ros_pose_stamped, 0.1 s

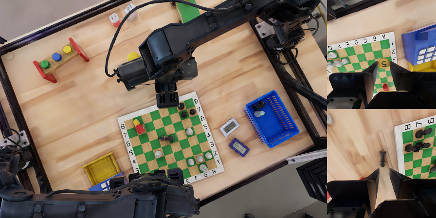R 29 -52 74, 0 0 -100, -94 33 0, 22. L -215 109 79, 0 0 -100, 29 96 0, 27. Camera -115 16 704, 10 -5 -99, -42 -91 0
right_pose: {position: {x: 0.0291, y: -0.0522, z: 0.0739}, orientation: {x: -0.577, y: 0.817, z: 0.002, w: 0.000}}
right_gripper: {position: 0.0217}
left_pose: {position: {x: -0.2147, y: 0.1093, z: 0.0787}, orientation: {x: -0.147, y: -0.989, z: 0.000, w: 0.000}}
left_gripper: {position: 0.0271}

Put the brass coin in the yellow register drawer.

right_pose: {position: {x: 0.0293, y: -0.0523, z: 0.0738}, orientation: {x: -0.577, y: 0.817, z: 0.002, w: 0.000}}
right_gripper: {position: 0.0219}
left_pose: {position: {x: -0.1971, y: 0.1397, z: 0.0828}, orientation: {x: -0.155, y: -0.988, z: 0.000, w: 0.000}}
left_gripper: {position: 0.0139}
